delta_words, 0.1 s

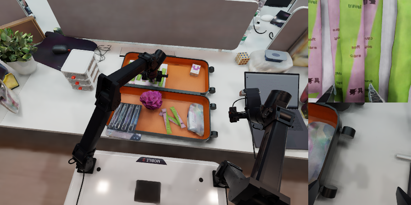R 387 655 354, -4 83 56, 100 0 7, 88. L 5 789 643, 3 93 37, 99 1 -12, 32. Camera 842, 2 85 52, 100 -2 0

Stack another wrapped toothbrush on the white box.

R tipaway 0 L right 2 up 1 away 4 tipaway 1 tipright 1 open 6
